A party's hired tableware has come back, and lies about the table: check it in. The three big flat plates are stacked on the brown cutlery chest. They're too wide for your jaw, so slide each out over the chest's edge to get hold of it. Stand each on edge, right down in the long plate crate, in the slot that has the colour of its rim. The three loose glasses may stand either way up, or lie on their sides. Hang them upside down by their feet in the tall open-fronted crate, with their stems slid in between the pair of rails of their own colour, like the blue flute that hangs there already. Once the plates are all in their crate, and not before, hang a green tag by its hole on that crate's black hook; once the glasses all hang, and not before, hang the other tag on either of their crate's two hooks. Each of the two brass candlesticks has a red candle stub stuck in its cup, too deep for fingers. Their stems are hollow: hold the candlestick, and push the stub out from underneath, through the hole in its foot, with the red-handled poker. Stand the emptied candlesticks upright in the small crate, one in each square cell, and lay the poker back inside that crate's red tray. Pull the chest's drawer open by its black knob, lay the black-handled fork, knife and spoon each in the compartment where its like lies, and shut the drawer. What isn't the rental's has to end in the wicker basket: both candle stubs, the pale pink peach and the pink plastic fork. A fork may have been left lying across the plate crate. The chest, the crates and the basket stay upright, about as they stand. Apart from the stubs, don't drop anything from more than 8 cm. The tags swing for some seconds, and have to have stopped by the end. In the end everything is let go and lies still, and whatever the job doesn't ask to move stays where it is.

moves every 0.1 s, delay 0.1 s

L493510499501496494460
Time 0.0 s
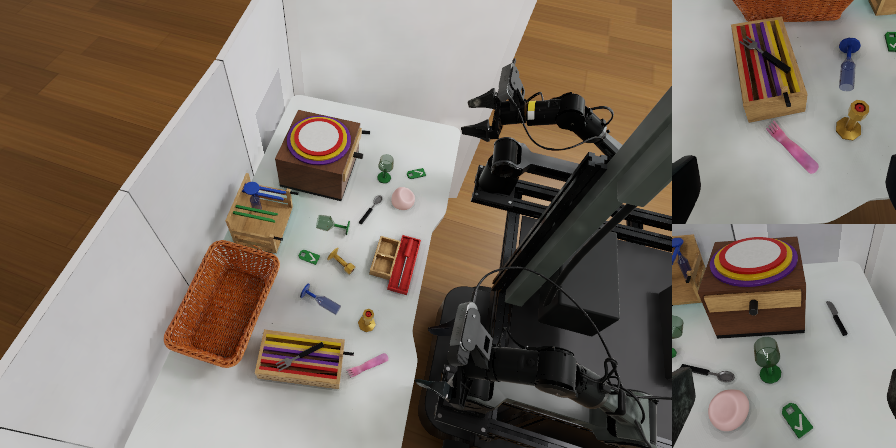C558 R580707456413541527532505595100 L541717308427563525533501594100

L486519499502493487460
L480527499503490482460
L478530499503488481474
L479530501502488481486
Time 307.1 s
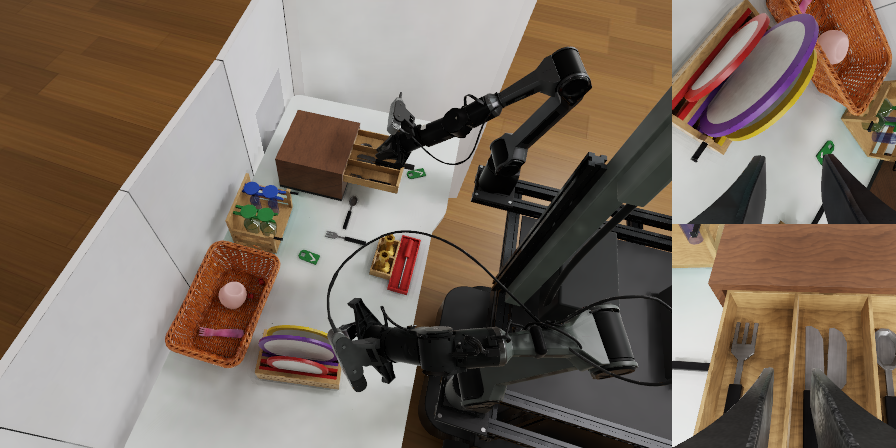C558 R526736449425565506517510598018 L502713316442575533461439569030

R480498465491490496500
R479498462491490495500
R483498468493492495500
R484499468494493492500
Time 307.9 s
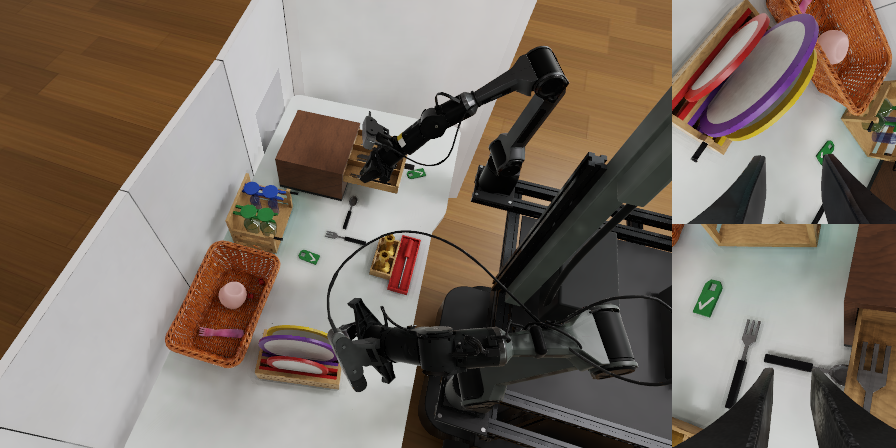C558 R515738428437575482504526597018 L502713316442575533461439569030

R489524468502501480500
R491526467504503480500
R492527467506505479500
R494529468507507481500
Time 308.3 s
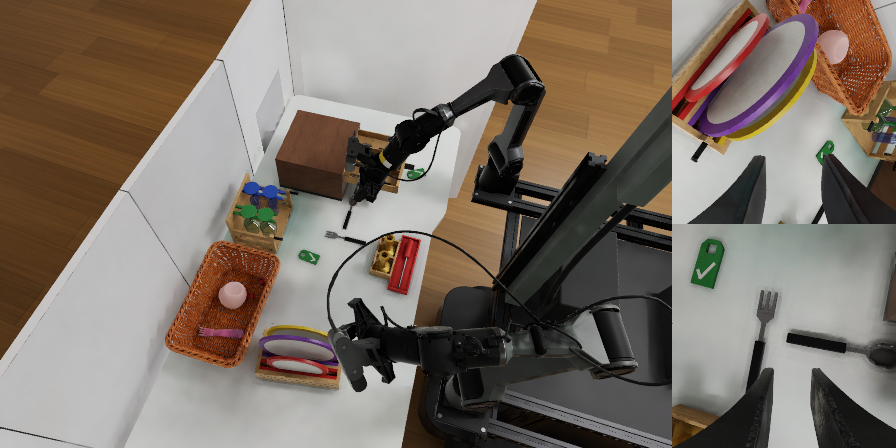C558 R511746418455588485510522597018 L502713316442575533461439569030

R496528472508507483500
R498524477507506487500
R499520482506505490500
R500516485505504492500
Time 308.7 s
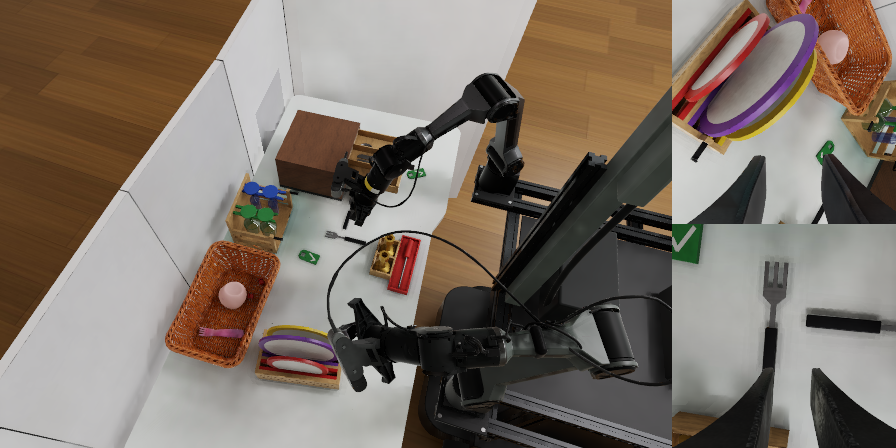C558 R510755410472596495520511597018 L502713316442575533461439569030

R500514488504503494500
R500511489503502495500
R500509491503502496500
R500508491503501497500
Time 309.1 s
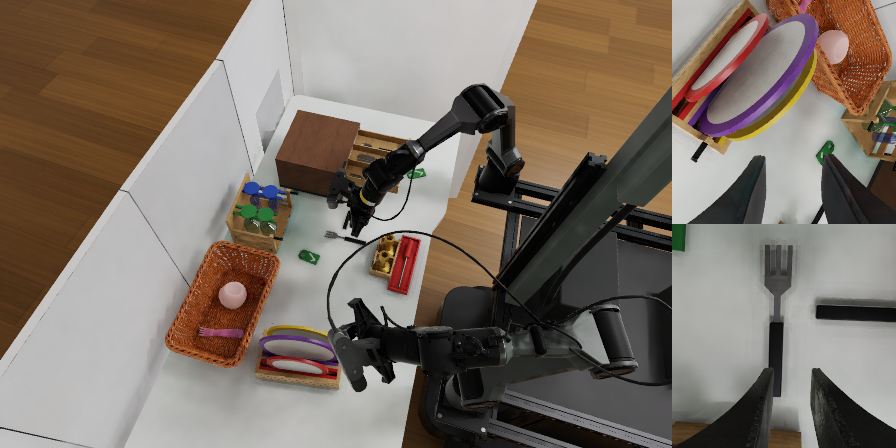C558 R511760407479598501525505597018 L502713316442575533461439569030

R500507491502501497500
R500507491502501497500
R500507492502501497500
R500505493
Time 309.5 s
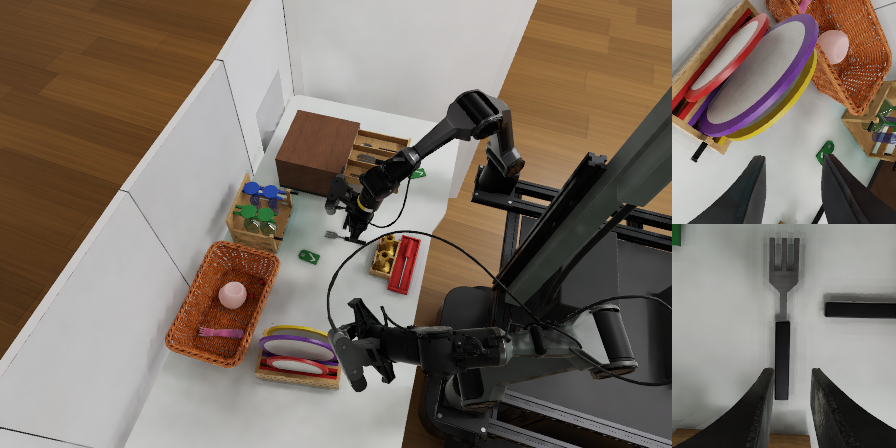C558 R510762405481598503526502596018 L502713316442575533461439569030

R500503495
R499501496
R499500496
R499500496
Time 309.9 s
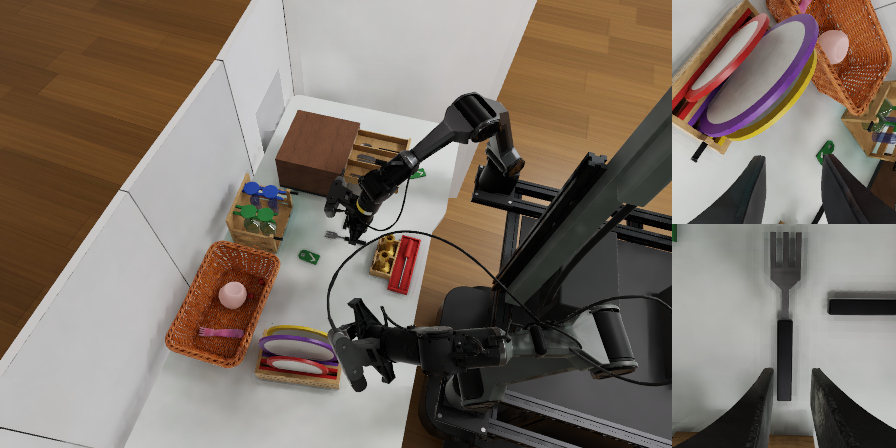C558 R510763405483598505527500596018 L502713316442575533461439569030

R500500497
hold
hold
hold
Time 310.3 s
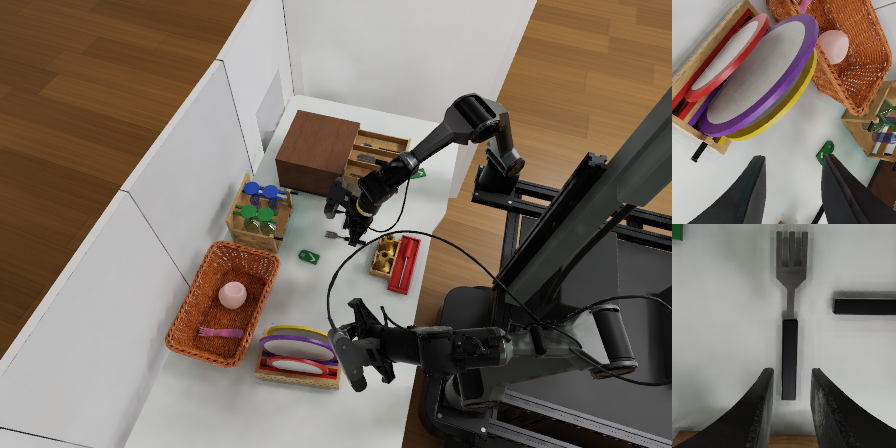C558 R510763404483598505527500596018 L502713316442575533461439569030

hold
R498508501500500500512
R495516502500501500512
R496514502500501500508
R495515501
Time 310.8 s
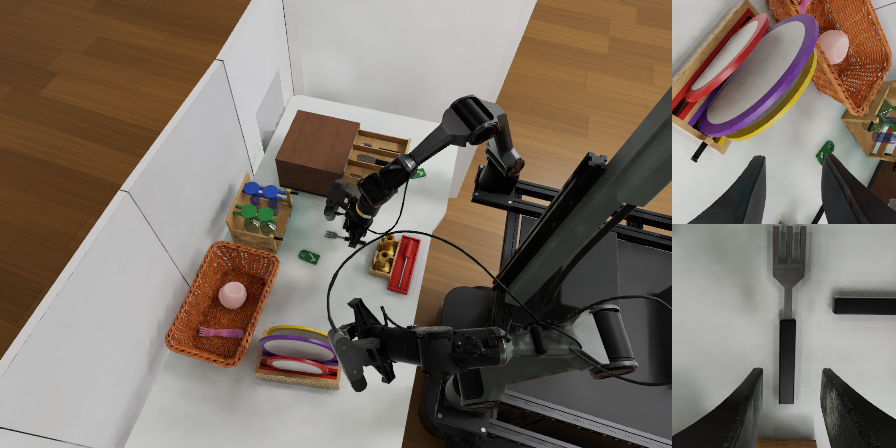C558 R511766404484599506527499596029 L502713316442575533461439569030

R494513500
R494514501
R495510501
R496509502
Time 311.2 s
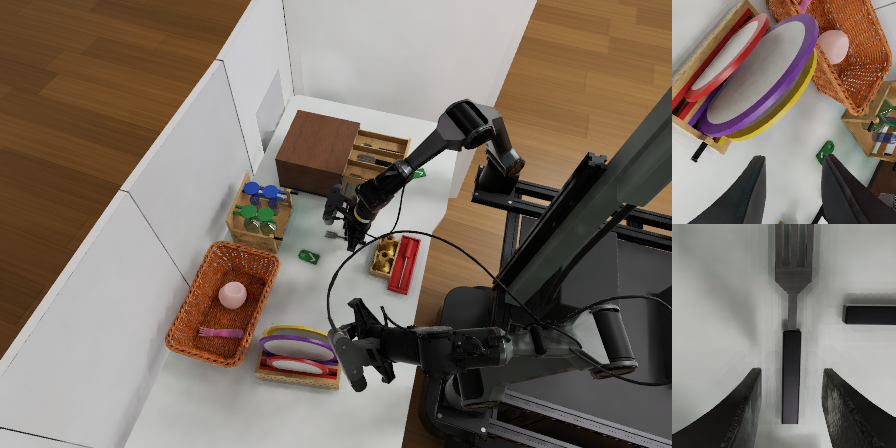C558 R510770404484599506527499596030 L502713316442575533461439569030

R496509503
R496510503
R496510503
R497510503
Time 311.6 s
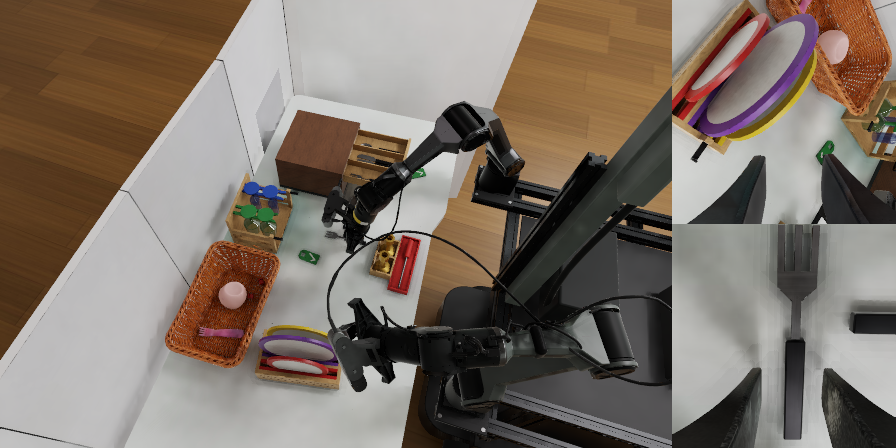C558 R509773404484599506526499596030 L502713316442575533461439569030

R497509503
R498506503
R498504503
R499502503
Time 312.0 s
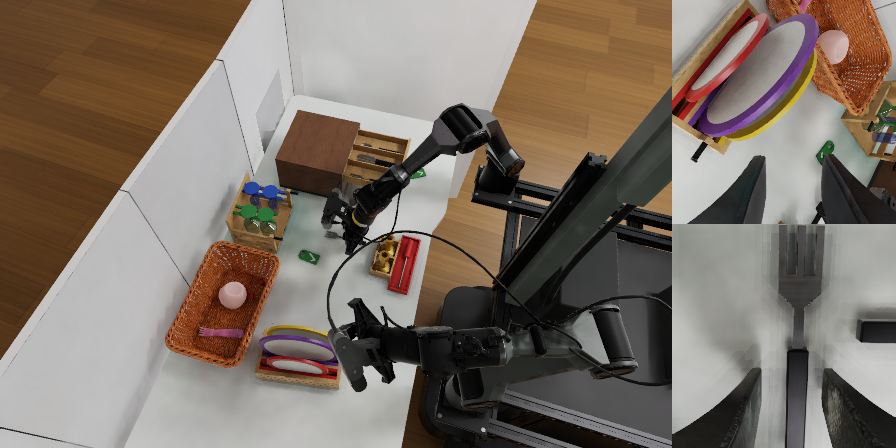C558 R509775404484599505526499596030 L502713316442575533461439569030

R499502503
R499502503
R499502503
R500502503
R501502502
R500500501
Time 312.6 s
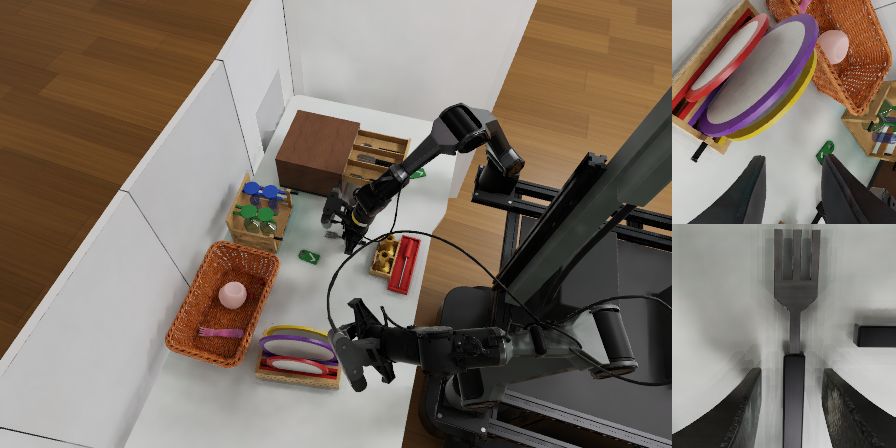C558 R508775404483598505527500596030 L502713316442575533461439569030

hold
hold
R500499500500500500470
R500499500500500500470
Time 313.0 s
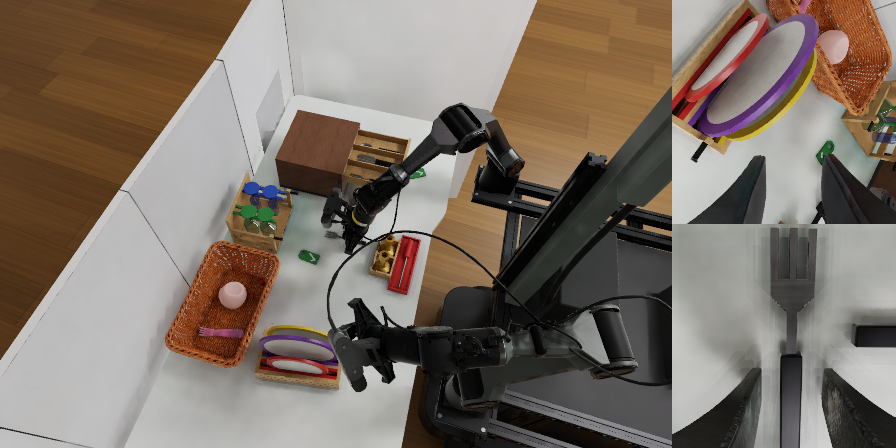C558 R508775405483598505527499596024 L502713316442575533461439569030

R500500500500500500483
R500499500500500500491
R500500500500500500491
R500500500500500500491
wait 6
R501484502
R503468504
R509453512
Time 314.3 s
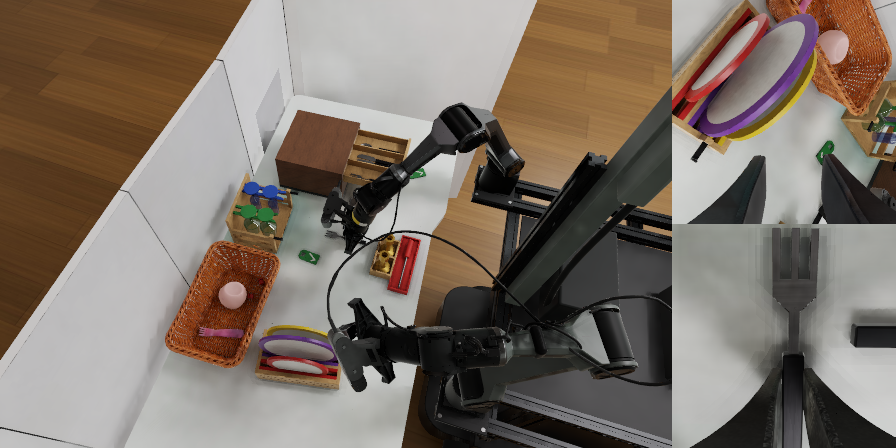C558 R508774405483598505527499596011 L502713316442575533461439569030

R514444518499499499491
R521443525
R527446530
R531449534
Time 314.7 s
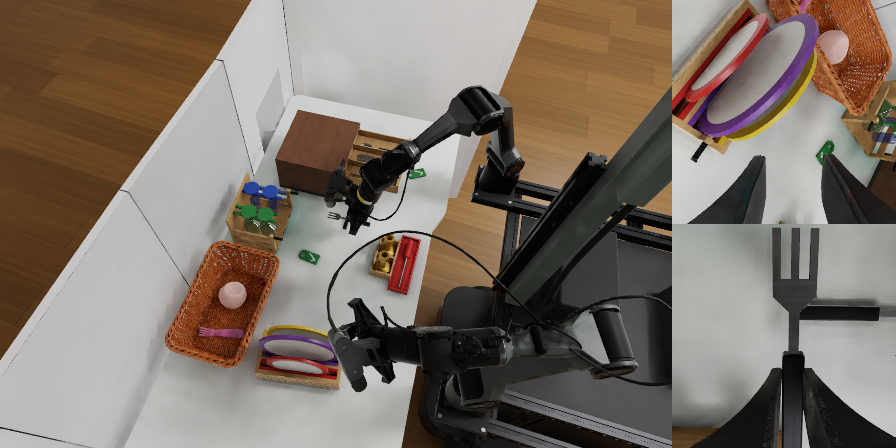C558 R512757411482598505526500596011 L502713316442575533461439569030

R532451536499499499491
R528461536
R525471535
R521479532
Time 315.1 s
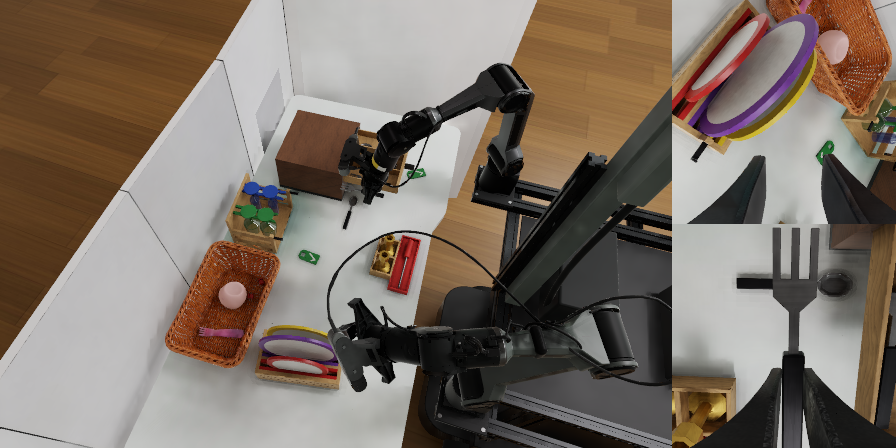C558 R520742424483598505526500596011 L502713316442575533461439569030

R517489534499500500491
R515496536
R512500532499501500491
R507507526
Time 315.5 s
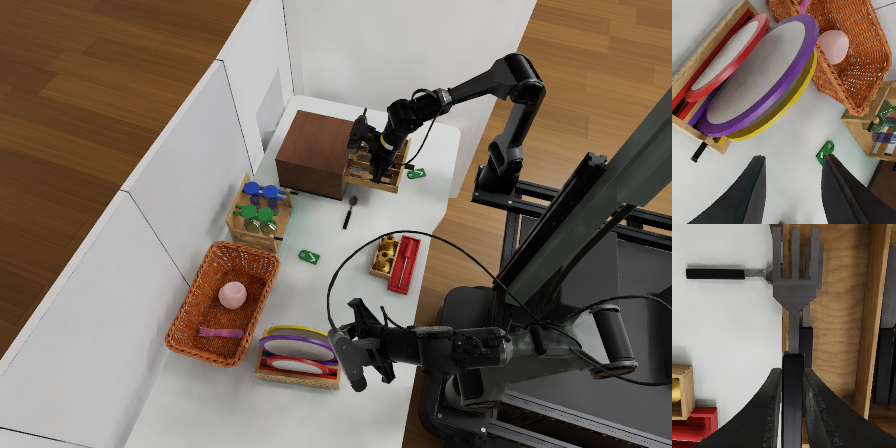C558 R526739437484599506527499596011 L502713316442575533461439569030

R503511520
R501509512
R500510504
R499512499
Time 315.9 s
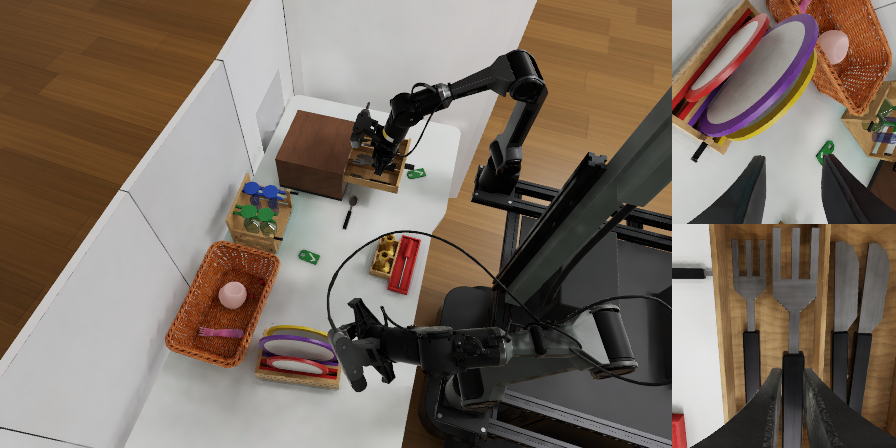C558 R527743444485599506528499596011 L502713316442575533461439569030

R498510497
R498511497
R498512497
R499513497
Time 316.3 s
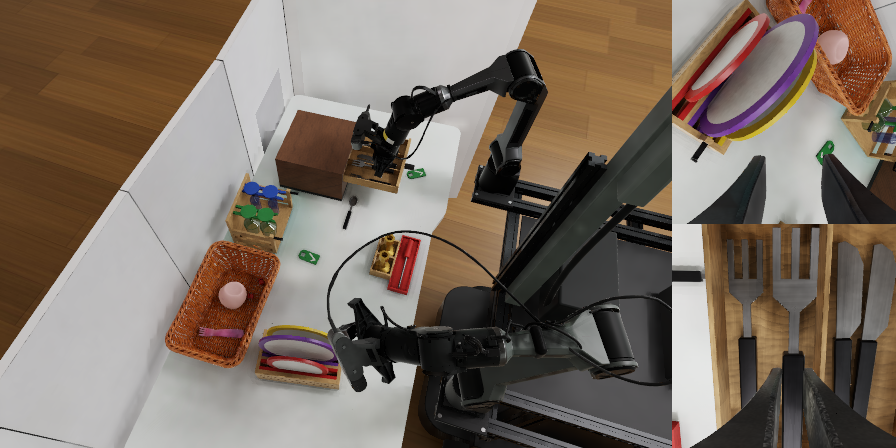C558 R527745444483598505527500596011 L502713316442575533461439569030

R499510498
R499509498
R499510498
R500511497
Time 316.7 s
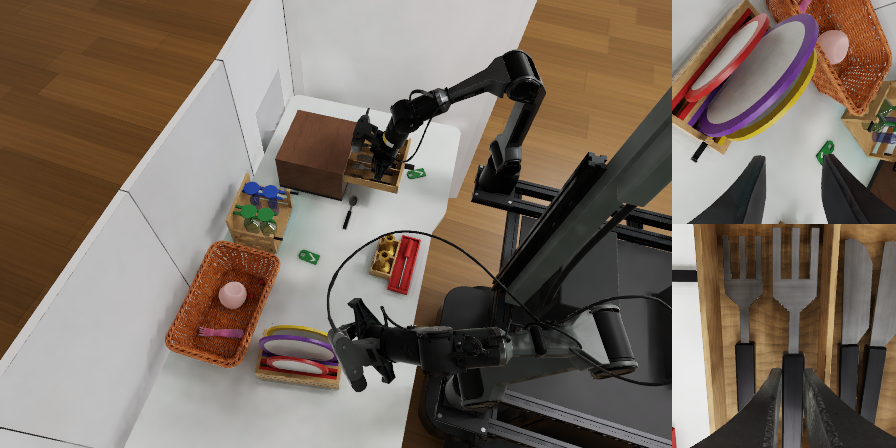C558 R527748444483598505527500596011 L502713316442575533461439569030

R500511497
R499509498
R499506498
R499504498
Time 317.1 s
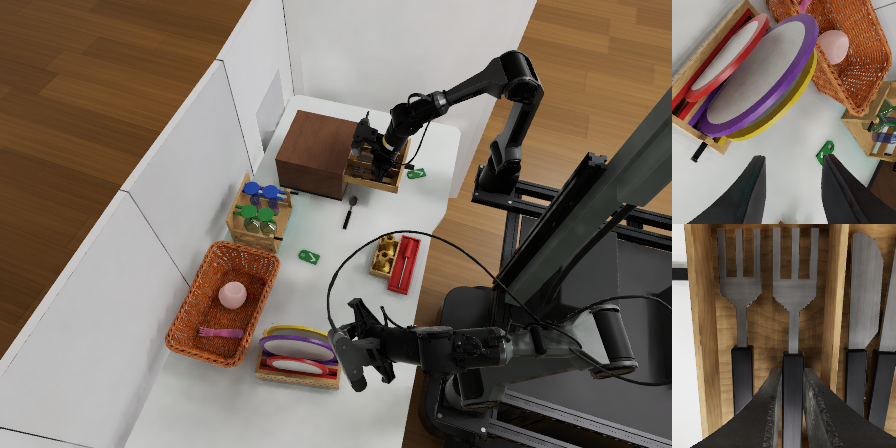C558 R527751444483598505527500596011 L502713316442575533461439569030

R500503498
R500503498
R500502498
R500501498
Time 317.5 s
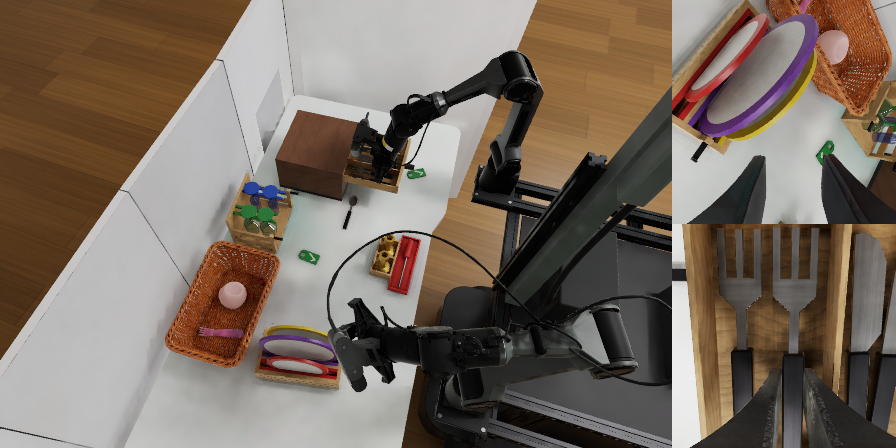C558 R527751444483598505527500596011 L502713316442575533461439569030

hold
hold
R500500499500500500514
R500500499501500500507
R500500499501500500505
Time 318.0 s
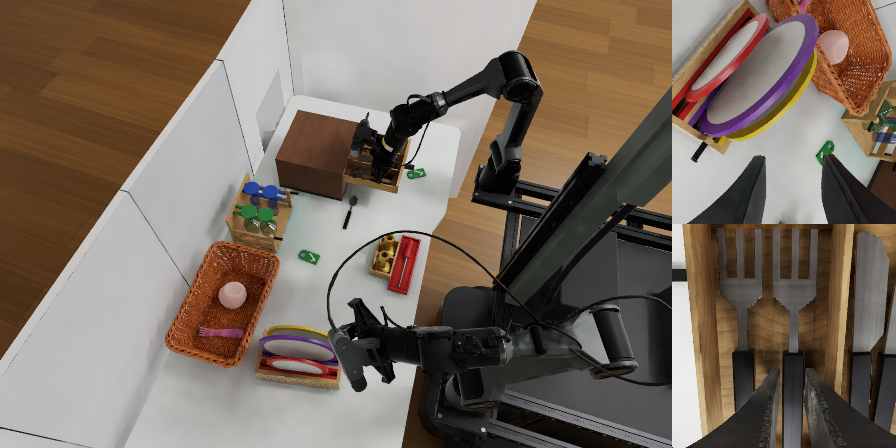C558 R527751444483598504527501596016 L502713316442575533461439569030

hold
hold
hold
hold
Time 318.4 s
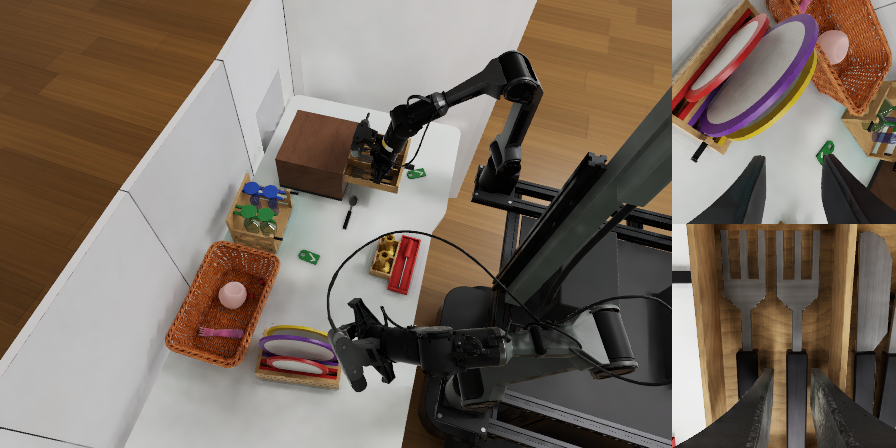C558 R527751444482598504528501596018 L502713316442575533461439569030

hold
hold
R501491501
R501483501
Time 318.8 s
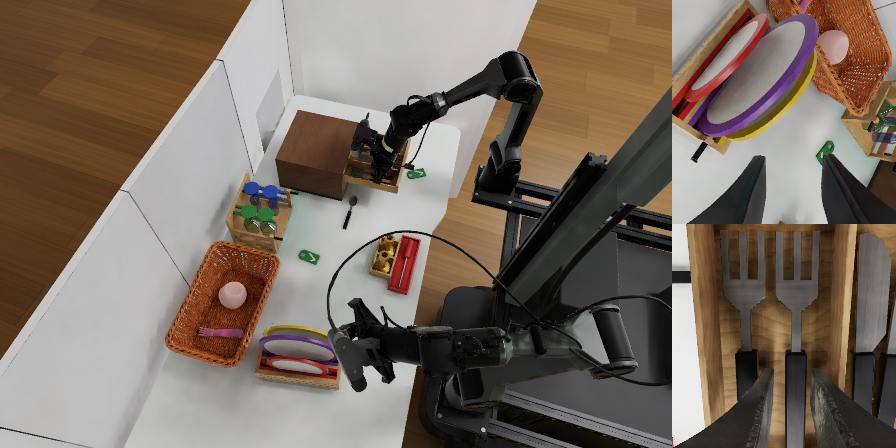C558 R527751444482598505528500596018 L502713316442575533461439569030

R501475501
R499469500
R497468498499495501500
R496470496499492501500
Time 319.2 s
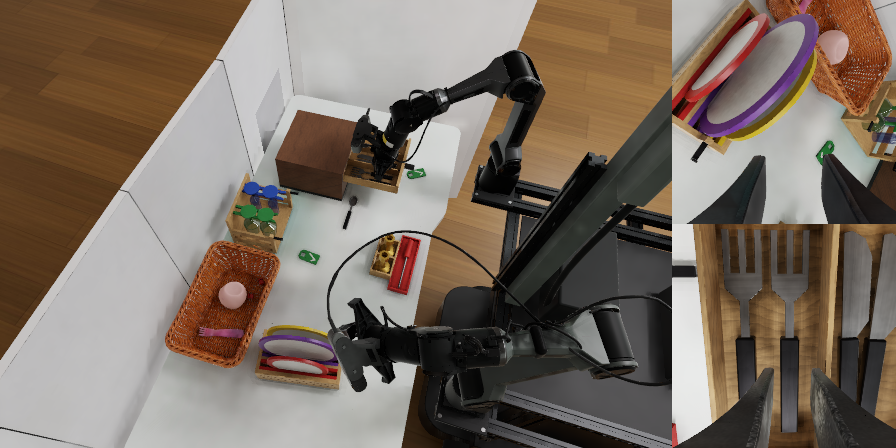C558 R528746444485599506527499596018 L502713316442575533461439569030

R495474491499485499500
R495477488498481498500
R493480485498478498500
R493483483498476497500
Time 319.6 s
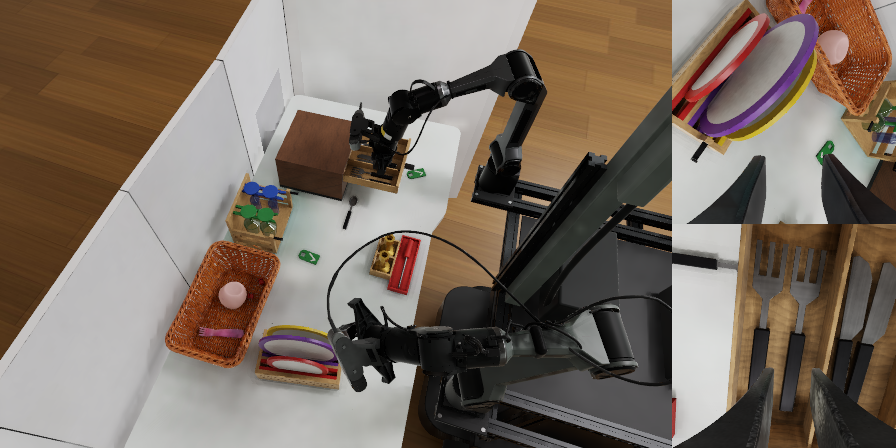C558 R526739443486599504511498599018 L502713316442575533461439569030

R493487482498476497500
R493490482497476497500
R492493481497475498500
R491495481497475498500
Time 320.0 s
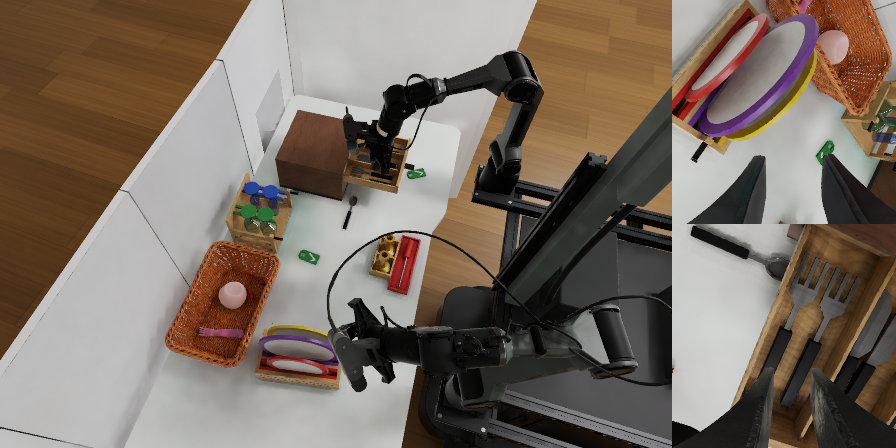C558 R524736439489599500485498599018 L502713316442575533461439569030

R491498480497475499500
R491499480497475500500
R490501480497475501500
R489501480496475501500
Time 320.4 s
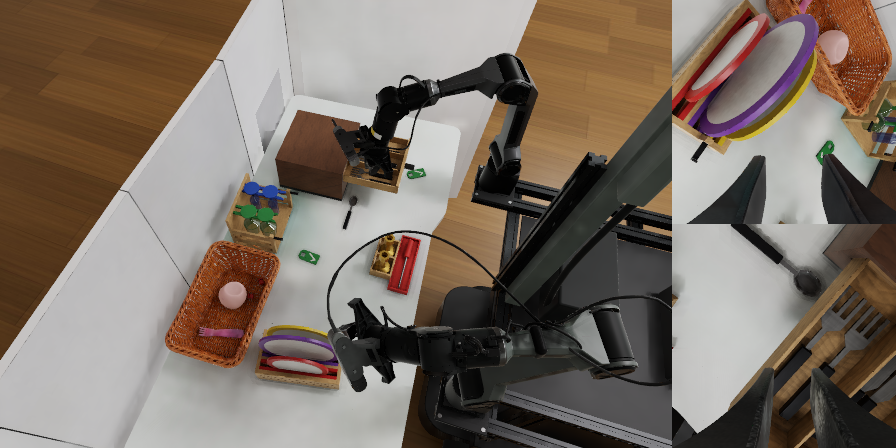C558 R521737435492600496459500591018 L502713316442575533461439569030

R488503480496475502500
R488504480496475503500
R488508480497475503500
R486510480497475504500
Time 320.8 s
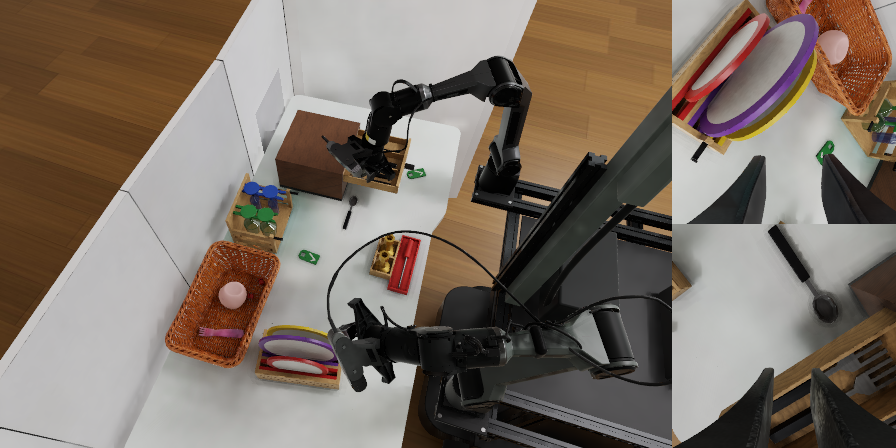C558 R519739431494599492436503577018 L502713316442575533461439569030

R485514481497475505500
R484517482497476505500
R483523483497476505500
R483527484497476505500
